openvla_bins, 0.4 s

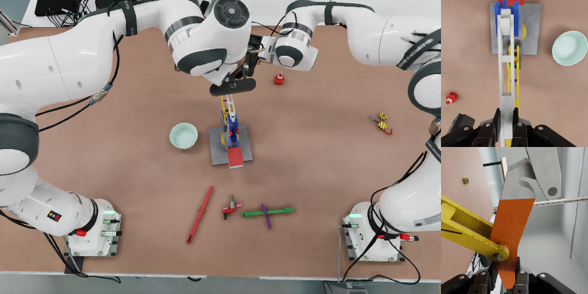R -13 -398 956, -92 -32 23, -5 -48 -88, 26. L 20 -213 851, -1 14 99, -99 16 -3, 18. Camera 1060, -3 -38 -93

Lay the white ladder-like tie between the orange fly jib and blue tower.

128 128 128 128 128 128 1 129 129 128 128 129 127 1
